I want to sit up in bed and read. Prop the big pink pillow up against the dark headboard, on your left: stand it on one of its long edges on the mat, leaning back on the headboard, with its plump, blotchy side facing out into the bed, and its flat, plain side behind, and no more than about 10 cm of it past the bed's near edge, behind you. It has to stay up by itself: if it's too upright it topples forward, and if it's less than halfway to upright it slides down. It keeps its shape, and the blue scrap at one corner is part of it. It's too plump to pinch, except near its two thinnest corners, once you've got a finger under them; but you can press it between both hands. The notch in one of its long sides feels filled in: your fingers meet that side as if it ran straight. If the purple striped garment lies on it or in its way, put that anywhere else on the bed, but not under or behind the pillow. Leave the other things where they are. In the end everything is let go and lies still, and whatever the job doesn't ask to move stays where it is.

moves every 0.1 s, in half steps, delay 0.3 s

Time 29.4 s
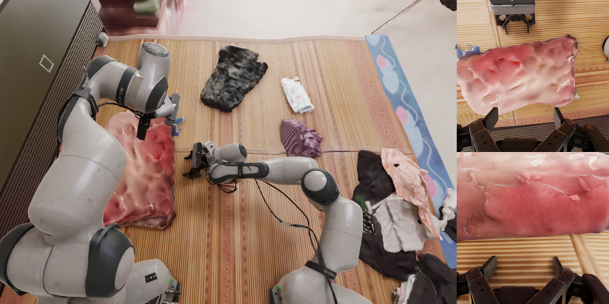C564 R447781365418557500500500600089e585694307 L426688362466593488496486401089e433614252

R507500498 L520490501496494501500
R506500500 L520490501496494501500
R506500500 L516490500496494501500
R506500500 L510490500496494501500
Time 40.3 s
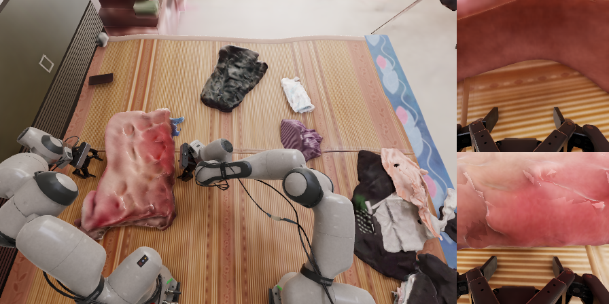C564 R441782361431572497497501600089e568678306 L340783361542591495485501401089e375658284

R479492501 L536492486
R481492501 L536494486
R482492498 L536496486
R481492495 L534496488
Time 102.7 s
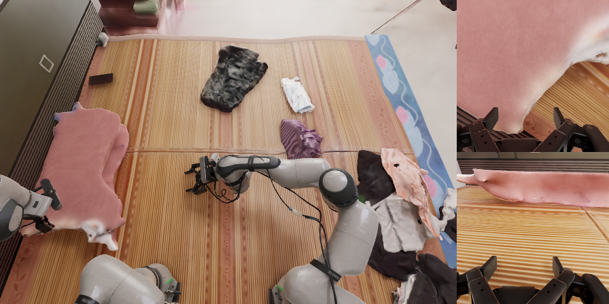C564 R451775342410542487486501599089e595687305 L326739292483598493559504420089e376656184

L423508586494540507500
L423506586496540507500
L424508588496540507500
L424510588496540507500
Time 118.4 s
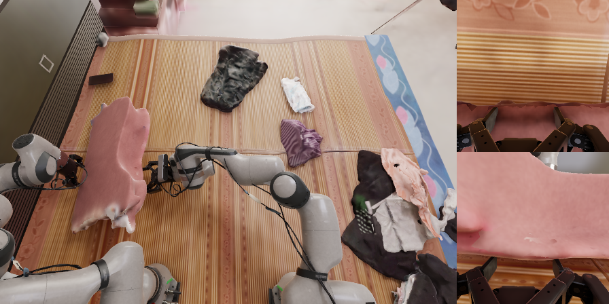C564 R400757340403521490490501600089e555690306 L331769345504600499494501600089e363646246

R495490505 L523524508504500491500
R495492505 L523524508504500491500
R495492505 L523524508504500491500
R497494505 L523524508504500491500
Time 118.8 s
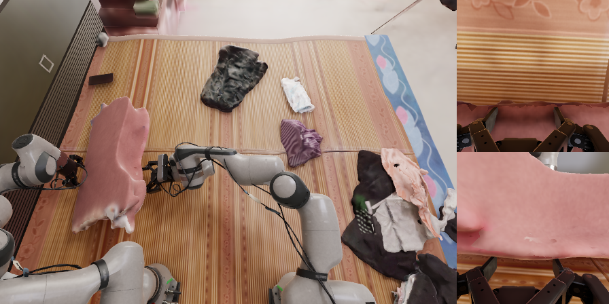C564 R400757340403521490490501600089e555689306 L331769345505600499494501600089e363647246

R497496503 L523524508504500491500
R497498503 L523522508504500491500
R499498504 L522522510504500491500
L522522510504500491500
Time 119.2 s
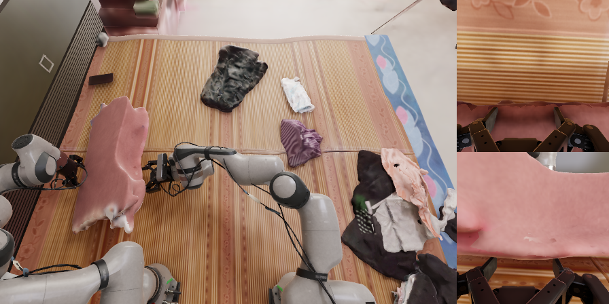C564 R400756340403522491491503600089e555689306 L331769345505600499494501600089e363647246

L522522510504500491500
L522522510504500491500
L522522510504500491500
L522522510504500491500
L522522510504500493500
L523522508504500493500
L523522508504500493500
R490486491502500499500 L526518502503498488500
R482472483505500495500 L528516497504496484500
R472458479504500493500 L531510493505496481500
R467450475505498489500 L533506492505496481500
R467446477503496488500 L535502490503498480500
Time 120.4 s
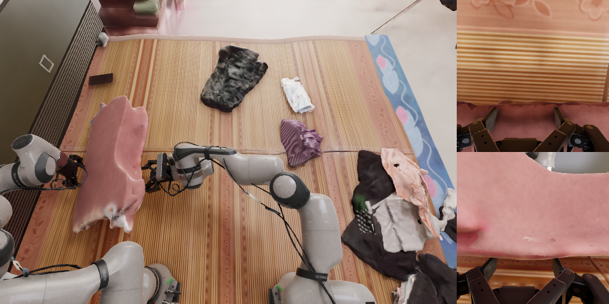C564 R399755340403522492492503600089e554688305 L331769345507600499493501600089e362647245

R466442481503496486500 L537500493502500482500
R465440485503496486500 L539496493502500482500
R464444487504496484500 L538494495502500482500
R468452490505496487500 L536492495502500482500
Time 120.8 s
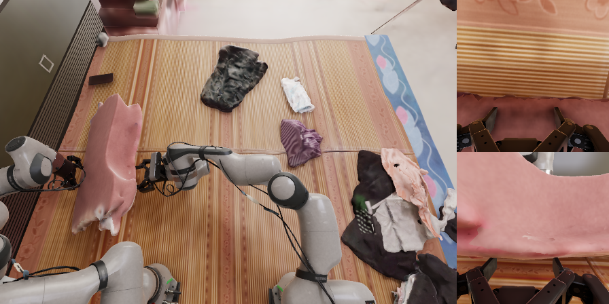C564 R394748338403524492493502600089e551684304 L332768343512599501491500600089e362647243

R471460493505498487500 L534492496502502482500
R476468496505498489500 L533494498502502482500
R476468498505498489500 L531488500502502482500
R471466501505498489500 L529484501502502482500
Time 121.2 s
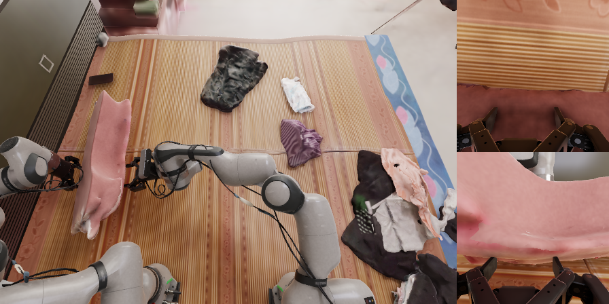C564 R388739337404528492492502600089e545677301 L333765342516599501490500600089e362647241

R481476503505498489500 L528488503503504486500
R489486503504498491500 L526496504503504488500
R501496504504498493500 L528504505502504490500
R509504506503496495500 L528506505502504490500
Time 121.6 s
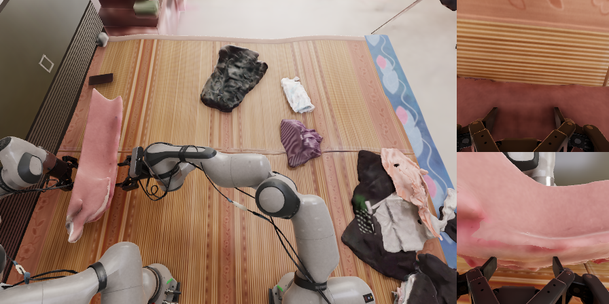C564 R384734336405530492493502600089e541673298 L333762341520598501490501599089e362646239

R513510507503496495500 L528508505502504490500
R513510507503496495500 L528508505502504490500
R511508507503498495500 L526508504502504490500
R507506504 L524508504502504492500
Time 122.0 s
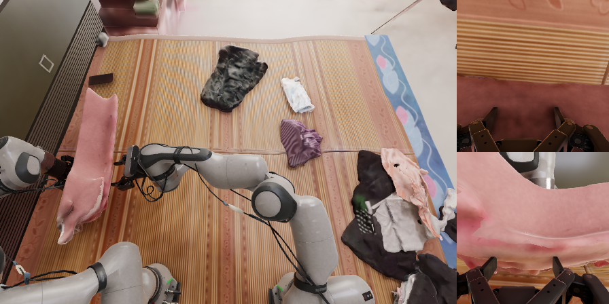C564 R382732336405531492493502600089e538670296 L333761341521598502490500600089e362646239

R504504499 L522508503502502492500
R501502496 L520508503501502494500
R501502496 L520508503500502494500
R501502496 L520508503500502494500
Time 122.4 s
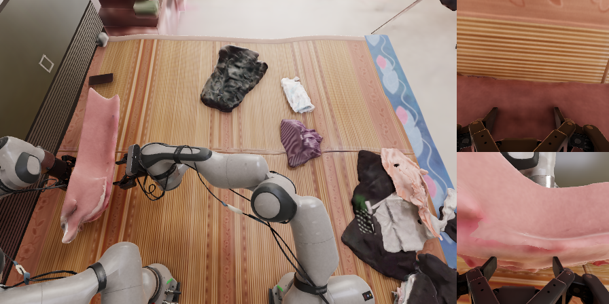C564 R383733337406533492492501600089e538669296 L334761341522598502490500600089e362647238

R501502496 L520508503500502494500
R501502496 L520508503501502494500
R501502496 L520508503501502494500
R501502496 L520508503501502494500
R501502496 L520508503501502494500
R501502496 L520508503501502494500
R501502496 L520508503501502494500
R493494496 L518500502500502492500
R486486497502500499500 L518492502500502490500
R476478496507502498500 L514484501500502490500
R468470498511504497500 L512478503502502490500
R458462502517508498500 L507474504503502488500
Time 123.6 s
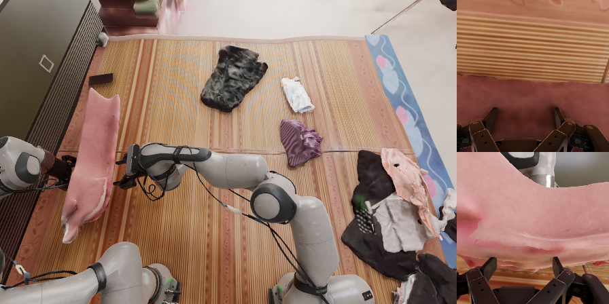C564 R383733337406533492491501600089e537668295 L334761341523597502490500600089e362647238

R453460505521508497500 L503470503503500488500
R451460508525508498500 L501468504503500488500
R450462510527508499500 L499468506503500488500
R451466515528508497500 L497468505503500488500
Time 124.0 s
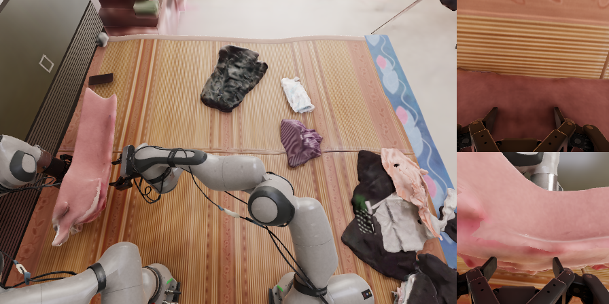C564 R380730335407535494493496600089e535667293 L334757341526597502491500600089e362647238

R452470517530508497500 L494468507503500488500
R451472516530506495500 L492468506501498488500
R451474516532506496500 L490468506501498488500
R461484515524504496500 L494476507502498490500
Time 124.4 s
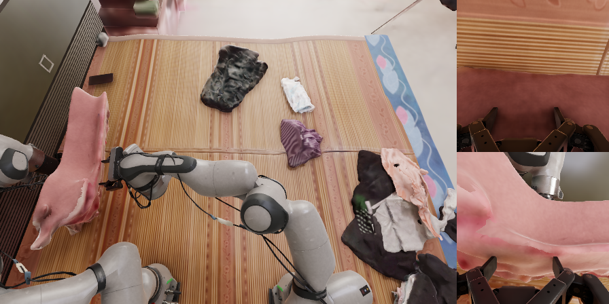C564 R372723334407537502496483598089e528665288 L332752340530596502492500600089e362647237

R474494512515504498500 L500486508501498494500
R486504513508502500500 L506494508
R495510513506500500500 L510496509
R497512514 L510496509
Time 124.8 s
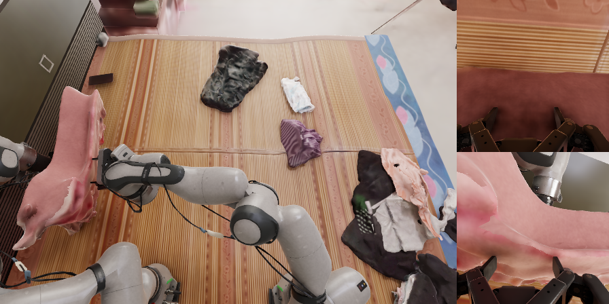C564 R367719335408538508497472596089e523664284 L330748340532595503492500600089e361647237

R497512514 L510496509
R495512511 L509496506
R496512509 L509498506
R496512507 L509498504
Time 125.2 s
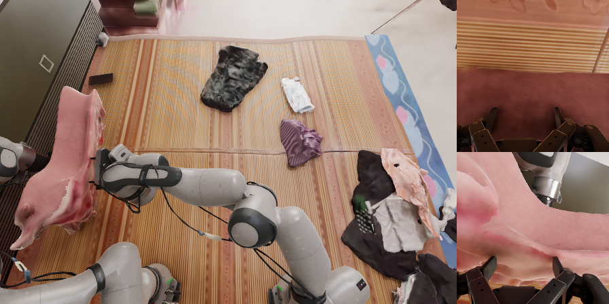C564 R367718335408538509497471596089e522664283 L330748340532595503492500600089e361647237

R497512505 L509498504
R497512505 L509498504
R497512505 L507498504
R497512505 L507498504
R497510505 L507498504
R497510505 L507498504
R497510505 L507498504
R497510505 L507498504
R480504505513500499500 L499486504499500496500
R466498506524500496500 L493476502500500494500
R450492504533500494500 L483466502
R442488500535502492500 L477464502
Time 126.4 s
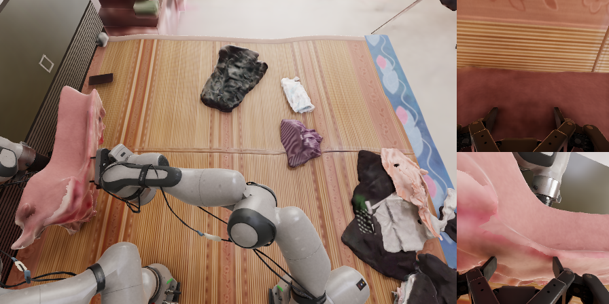C564 R367718336408539510497469595089e520665281 L330748340533594503492500600089e361648237

R441488498535500490500 L472464503
R445490497535500490500 L472466503
R460496496526498494500 L480476505
R466502498522498495500 L482478506500500502500
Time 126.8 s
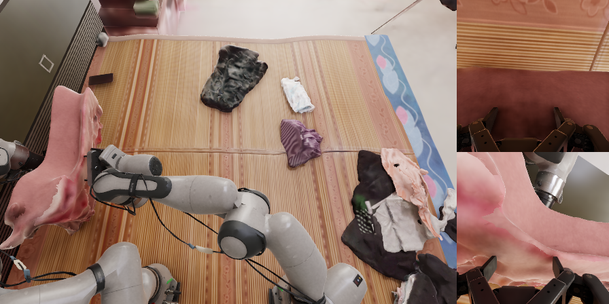C564 R360716337410540516496454589089e514667275 L327743340535594503491500600089e361648237

R471510501518496494500 L484480506
R472518503516498494500 L484480506
R479524503509498496500 L486484505
R479528503507498496500 L486484505499500504500
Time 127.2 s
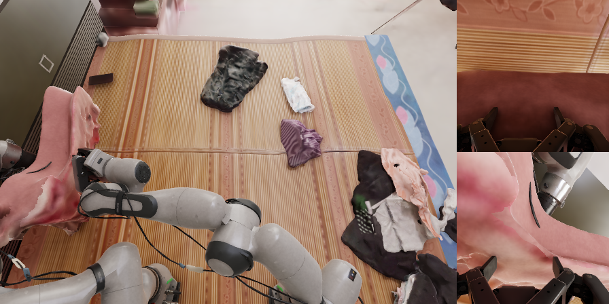C564 R355712336411540521494443582089e508669269 L324740339535594503492500600089e361648237

R478530505507496496500 L487486503
R478532505507496496500 L483484502
R478534505509496496500 L483482502499500506500
R482536506507496498500 L485484502
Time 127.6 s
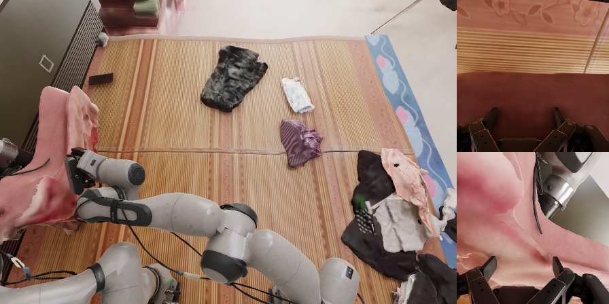C564 R352710336412540524492437577089e505671265 L322738340535594504491499600089e361648238

R488540505 L489488501
R494542507 L491490502
R498544508 L496492501
R500544508 L496492501
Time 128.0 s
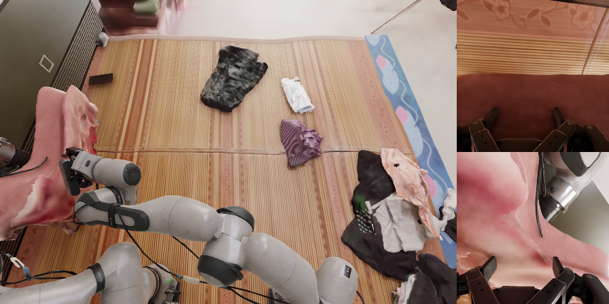C564 R349708335412540524490433574089e503675264 L321737340534594505491498600089e361648238

R500546506 L496492501
R500546506 L496492501
R500546506 L498492501
R502546507 L498494501
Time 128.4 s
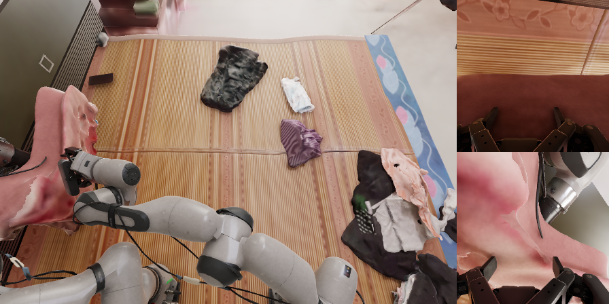C564 R349708335411540524490433573089e503676263 L320737340534594505491498600089e361648238

R502546507 L498494501
R502546507 L498494501
R502546507 L498494501
R502546507 L498494501
R502546507 L498494501
R500500500500500500500 L500500500500500500500
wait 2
R502508500
R502514500
R502516500
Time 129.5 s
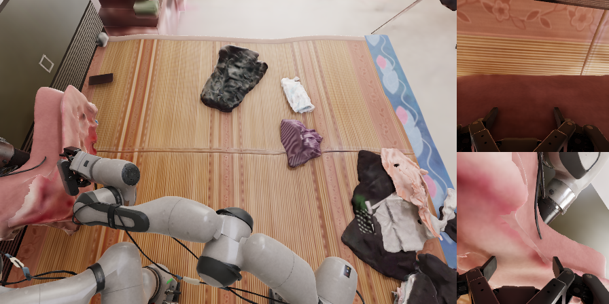C564 R348707335411539524490432573089e503676263 L320737340534594505491498600089e361648238

R502516500
R500520498 L498496500498500501500
R500526498 L494490500495500503500
R497530495 L490482500495500505500
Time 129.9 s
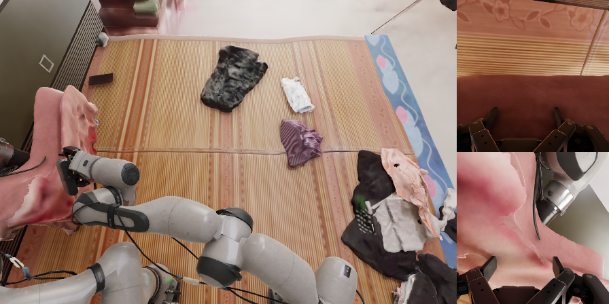C564 R348706335411539524490432573089e503676263 L320737340534594505491498600089e361648238

R496534493 L484474500494500507500
R492536490 L482466500494500507500
R490538489 L478462499494500509500
R490538489 L478462499496500509500
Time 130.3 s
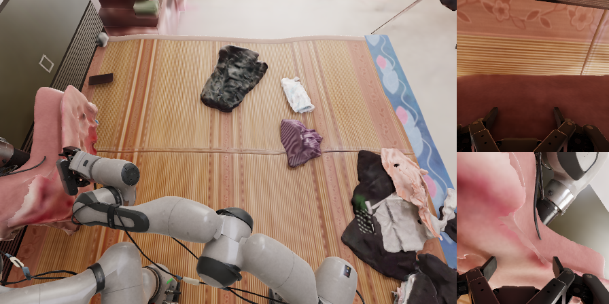C564 R348706335411539524490432573089e503676263 L320736340534594505491498600089e361648238

R492536492 L480468497496500509500
R491536494 L479470495496498509500
R491536496 L479470493496498509500
R491536496 L480468491496498509500
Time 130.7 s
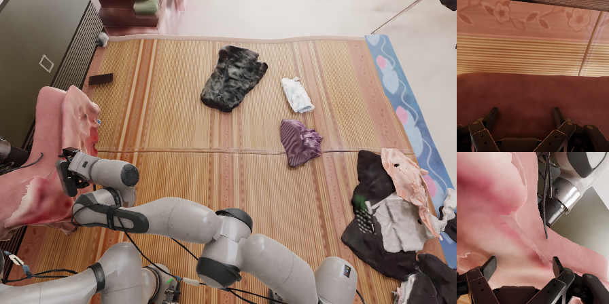C564 R348707334411539524490433574089e502677263 L319733341534594504492498600089e361648239

R491538496 L478468490495498511500
R493538496 L480470489494498509500
R495538497 L482476489494498509500
R495538497 L484480490494498509500
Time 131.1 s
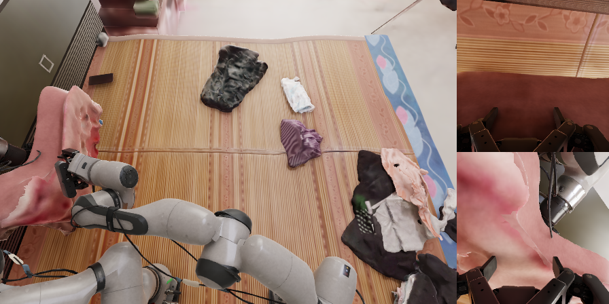C564 R347707333411539524491433574089e502678262 L318731341533594505492498600089e361648240

R496538499 L484484490494498509500
R496536499 L484484490494498509500
R496536499 L484484490494498509500
R496536499 L486486490494498507500
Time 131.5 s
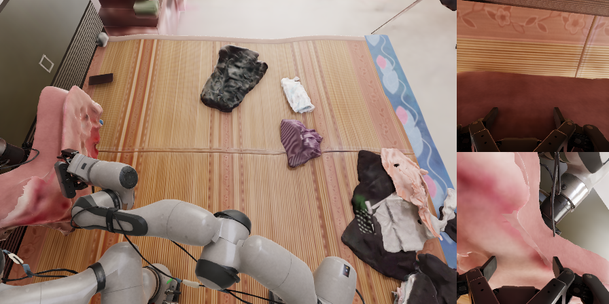C564 R346707333411538524491433574089e501679262 L318730341532594504492498600089e362647240

R498536500 L487492493496498507500
R498536500 L489498493
R500534500 L493504496
R500532500 L495508497
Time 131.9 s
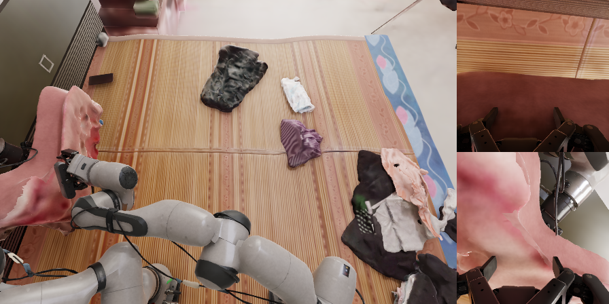C564 R346707333411538524491433574089e501679262 L317728340531595503492499600089e362646240

R500532500 L495508497
R500532500 L496508499
R500530500 L496506499
R502528500 L498506501
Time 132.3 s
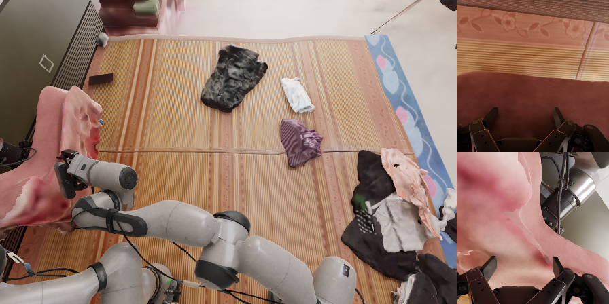C564 R346708333411538524491433573089e501680262 L316727340529596502491500600089e363645240

R502528500 L498504501
R502526500 L498504501
R502526500 L498504501
R502526500 L497504503
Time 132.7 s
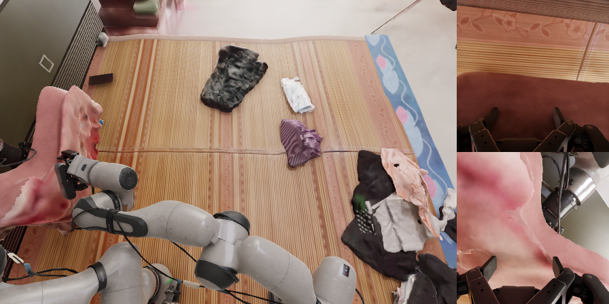C564 R346709333411538524491433573089e501681261 L316727339529596502491501600089e363645240

R502524500 L499502504
R502524500 L499502504
R502520500 L501502504
R500518500
R500516500
R500514500
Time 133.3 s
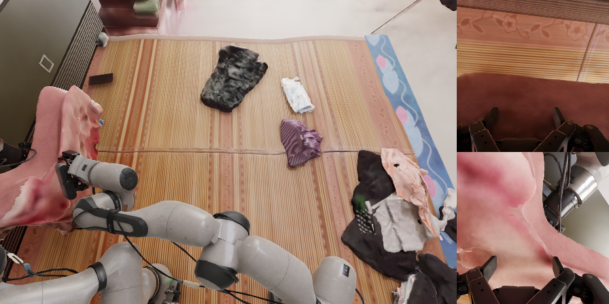C564 R346710333411539524491433573089e501681262 L315728339529596502491501600089e363645240

R500512498
R500510498
R500508498
R500508498
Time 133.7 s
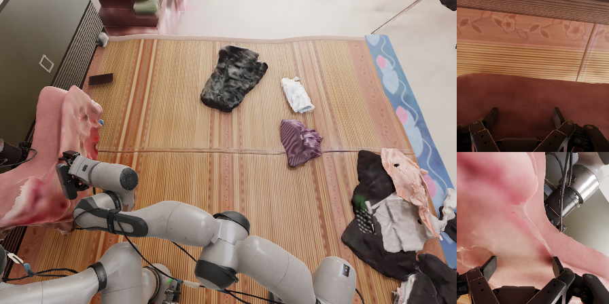C564 R346711333411539524491433573089e501682262 L315728340528596502491500600089e363645240

R500506498
R500506498
R500504498
R500504498
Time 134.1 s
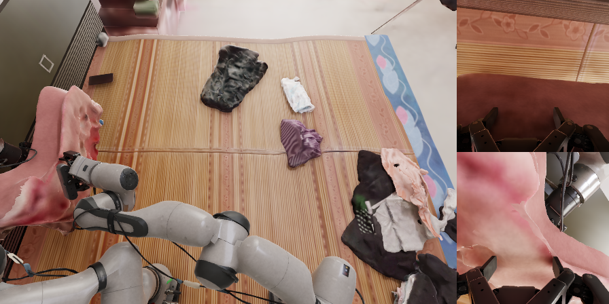C564 R346711333411539524491433573089e501682262 L315728340528596502491500600089e363645240

R500504498
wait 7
L490464500500502502500
L481430501498504508500
L468392502498506516500
L459364500496506524500
L455348499492506531500
R500496500 L455340499490506539500
R500492500 L462338503489506545500
R501490502 L462338505488504549500
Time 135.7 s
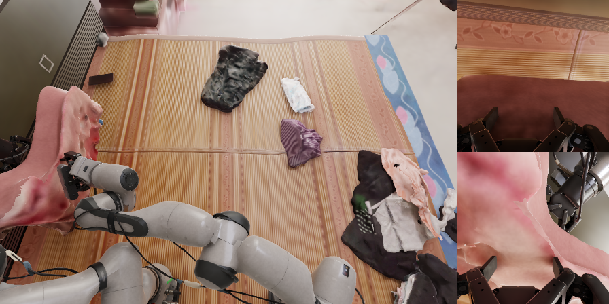C564 R346712333411540524490433574089e501682262 L312716342523597505493496600089e366642241

R501490504 L471346507489502551500
R502488507 L483352510489500551500
R502490507 L511384515490498549500
R502490507 L534412521490496549500
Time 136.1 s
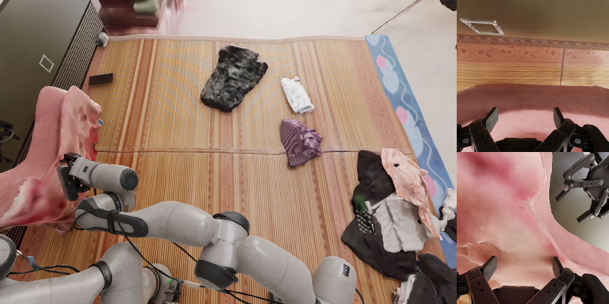C564 R346713332411540523489433574089e501682262 L308692345500600503498497600089e375633244

R503492505 L537446517492494539500
R503494505 L537482516482498539500
R503498503 L528504511476502537500
L514508510478502530500
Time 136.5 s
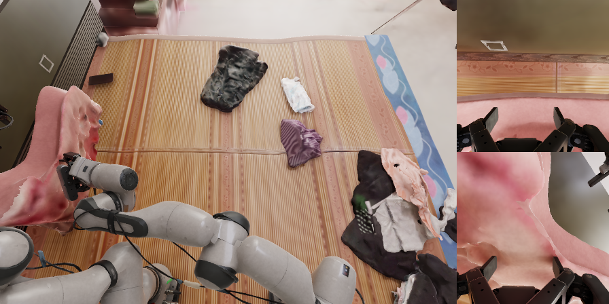C564 R346712333411540523489433574089e501682262 L313678350482598501500499600089e384626246

L510514511484502525500
L500514506486500521500
L494512500489498520500
L486510497494496517500
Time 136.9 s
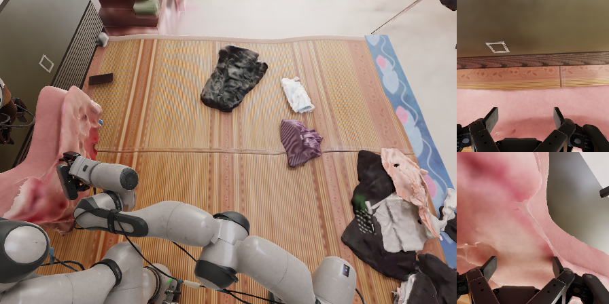C564 R346712333411539524490433573089e501682262 L321679353469595492504510599089e391622249

L483506496497494514500
L479504495501494513500
L479508493501494511500
L479514493500494510500
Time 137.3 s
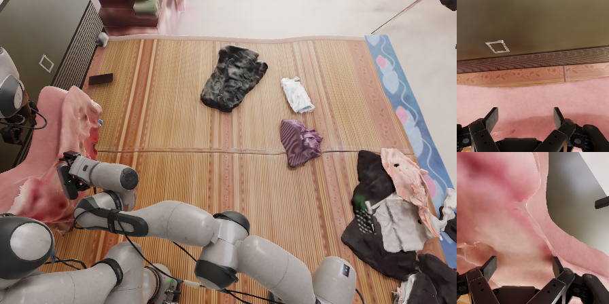C564 R346712333411539524490432573089e501682262 L324684354464592487505516599089e393622251

L482518491500494508500
L482524489500494506500
L482524489501494504500
L482524489499494504500
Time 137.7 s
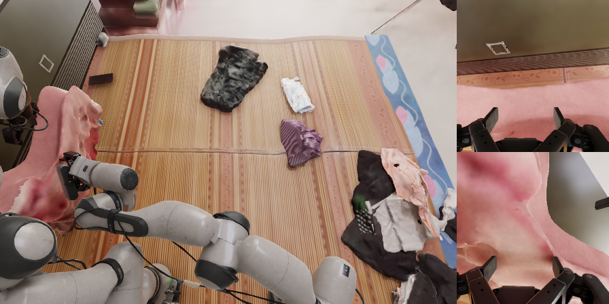C564 R346712333411539524490433573089e501682262 L324684354461591487505516599089e394621251

L484522490500494502500
L484522490500494502500
L484522490500494502500
L484522490500494502500
